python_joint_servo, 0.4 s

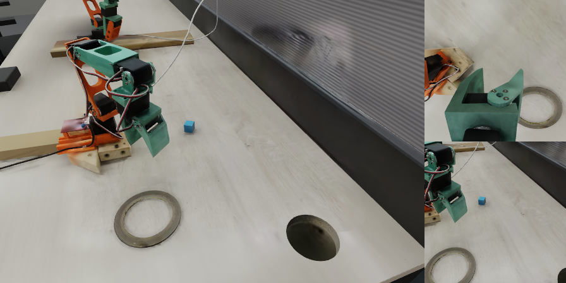R joints 52 -19 15 101 16, 69 -84 70, -14 18 -97, 71 -67 -22, 42. Camera 104 -459 356, 17 76 -63, 97 -22 -1
arm.servo_j([0.911, -0.338, 0.270, 1.759, 0.277])
arm.gripper.move(0.042)

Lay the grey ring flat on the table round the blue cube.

arm.servo_j([1.101, 0.058, -0.138, 1.644, 0.211])
arm.gripper.move(0.034)
